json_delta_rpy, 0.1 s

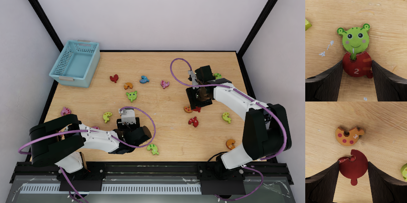R 304 -223 80, 36 9 -93, 27 -96 1, 49. L 218 107 24, 86 8 -51, 10 -100 0, 50. Camera -119 -3 849, 50 0 -86, 0 -100 0

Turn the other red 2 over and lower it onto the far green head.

{"right": {"grip": 0.41}, "left": {"position": {"x": 1.1, "y": -1.4, "z": 2.0}, "rotation": {"roll": -0.3, "pitch": -0.5, "yaw": 0.2}, "grip": 0.54}}
